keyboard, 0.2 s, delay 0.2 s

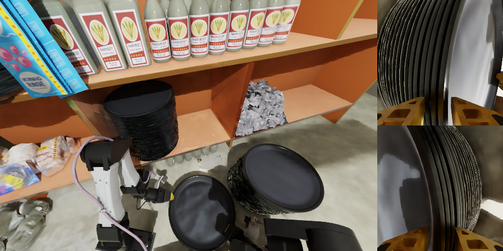R 129 735 84, -30 79 53, 66 58 -48, 22. L -152 736 228, 81 59 2, 58 -80 -17, 22. Camera 865, -5 69 72, 100 8 0

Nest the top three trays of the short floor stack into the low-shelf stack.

R> d5 f5 s2 k1 l1 x5 L> a2 f4 j1 x6
